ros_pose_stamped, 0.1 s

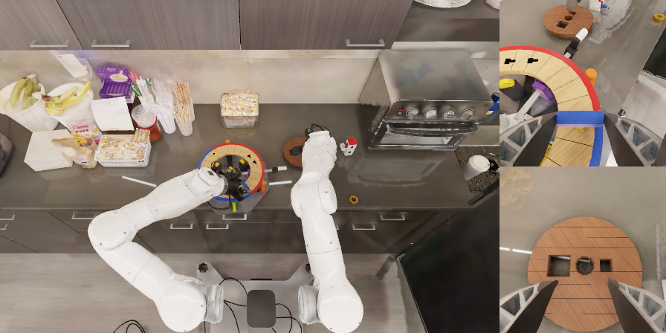R 671 -206 74, 49 8 -87, 15 -99 -1, 51. L 465 53 126, 39 -54 -75, -82 -58 0, 46. Camera -111 26 1234, 51 1 -86, 1 -100 -1
right_pose: {position: {x: 0.6707, y: -0.2057, z: 0.0741}, orientation: {x: -0.964, y: -0.073, z: -0.256, w: 0.022}}
right_gripper: {position: 0.0514}
left_pose: {position: {x: 0.4653, y: 0.0534, z: 0.1256}, orientation: {x: 0.830, y: -0.430, z: 0.316, w: 0.161}}
left_gripper: {position: 0.0456}

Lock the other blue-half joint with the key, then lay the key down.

right_pose: {position: {x: 0.6707, y: -0.2058, z: 0.0741}, orientation: {x: -0.964, y: -0.072, z: -0.257, w: 0.022}}
right_gripper: {position: 0.0523}
left_pose: {position: {x: 0.4648, y: 0.0532, z: 0.1254}, orientation: {x: 0.830, y: -0.430, z: 0.316, w: 0.161}}
left_gripper: {position: 0.0000}
